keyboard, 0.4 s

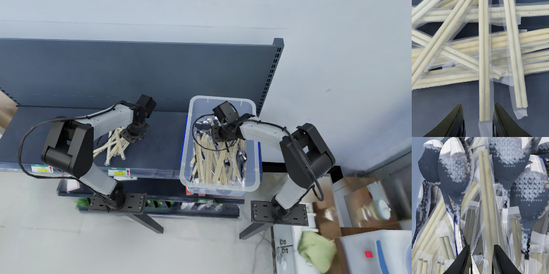R 55 823 465, -27 90 35, 96 22 20, 19. L -306 823 466, -37 91 19, 53 3 85, 25. Camera 884, 0 87 49, 100 -1 0

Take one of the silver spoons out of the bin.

R> a2 f16 w7 e1 j5 x1 L> a1 f11 s1 x1
